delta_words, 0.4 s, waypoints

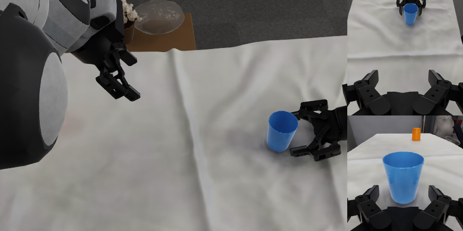R 259 917 660, -95 32 -3, -3 1 100, 84. L -78 724 656, 55 84 6, 11 0 -99, 85. Camera 946, 0 79 62, 100 0 0

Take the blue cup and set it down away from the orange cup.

R right 36 up 51 tipleft 1 open 1 L close 1
